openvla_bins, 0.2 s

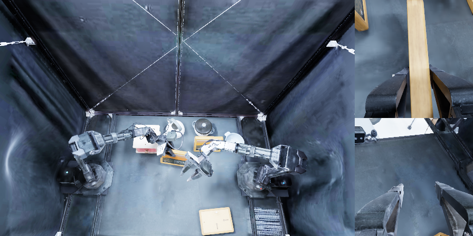R 39 288 971, -67 74 9, -74 -64 -21, 39. L -19 203 1143, 66 60 45, -14 69 -71, 21. Camera 1235, 2 -45 -89

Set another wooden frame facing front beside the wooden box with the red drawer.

128 128 128 128 128 128 158 131 114 136 128 121 114 27
